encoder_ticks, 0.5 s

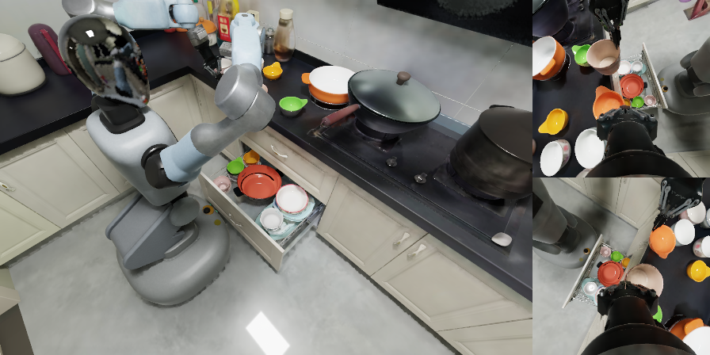R joints -92 -57 89 96 49 -22 -75, 443 -67 749, 16 17 -97, 87 44 22, 4. L joints 83 47 -70 -98 -62 18 65, 459 133 730, 17 -37 -91, -95 18 -25, 2. Camera -108 -725 1334, 43 43 -79, 72 -70 1
1004,1394,3060,3135,2610,1801,1195,4,2992,2582,1248,929,1344,2247,2791,2

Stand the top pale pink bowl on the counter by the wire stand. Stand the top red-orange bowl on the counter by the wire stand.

969,1308,3017,3006,2644,1833,1199,0,3076,2644,1220,1043,1351,2207,2782,0
